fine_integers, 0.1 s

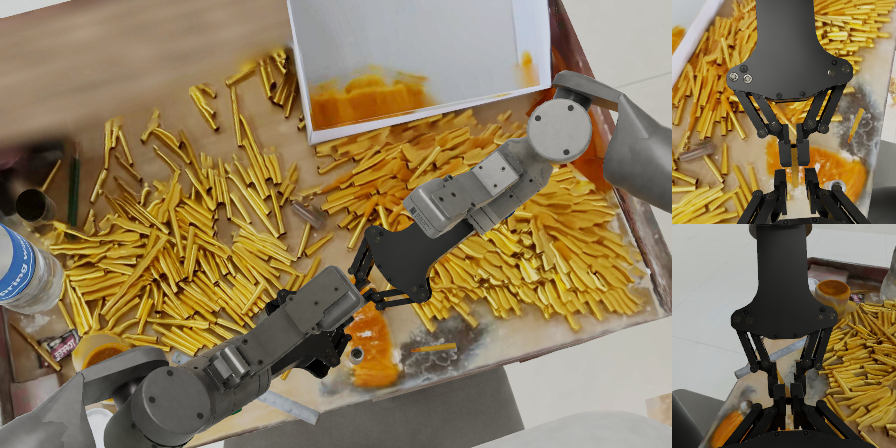R 267 6 106, -33 89 -30, 94 35 0, 5. L 261 24 91, 25 -66 -71, -94 -35 0, 18. Camera 152 57 993, 21 -6 -98, -28 -96 0
26730,639,10646,-11163,-16177,-8223,495,26051,2409,9149,20998,-14547,8696,1790

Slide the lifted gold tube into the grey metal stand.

26729,639,10646,-11165,-16179,-8215,0,25959,2718,9402,21020,-14544,8677,1814
